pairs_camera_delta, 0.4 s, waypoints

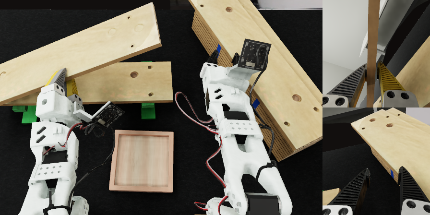R 116 -89 520, 1 -71 70, 98 15 13, 27. L -162 -48 492, -13 -86 49, 36 43 83, 8. Camera 573, 3 -43 -90

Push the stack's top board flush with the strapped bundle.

R: position x=+0 y=+0 z=+0 rotation rx=+1.0 ry=+0.2 rz=-0.1 grip=-2 | L: position x=+1 y=-5 z=-6 rotation rx=+1.1 ry=-0.1 rz=+0.1 grip=-8
